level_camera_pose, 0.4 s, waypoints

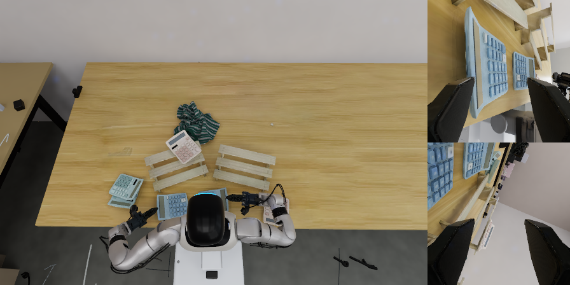R 64 1058 338, -99 12 11, -15 -92 -35, 46. L -282 1114 293, 67 40 63, 51 -86 1, 47. Camera 1192, 0 86 51, 100 0 0
R516764335401512511485408465046 L429778323567540563551414501047

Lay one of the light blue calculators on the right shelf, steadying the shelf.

R517763332402517508481410461046 L427778322568542561549413506046
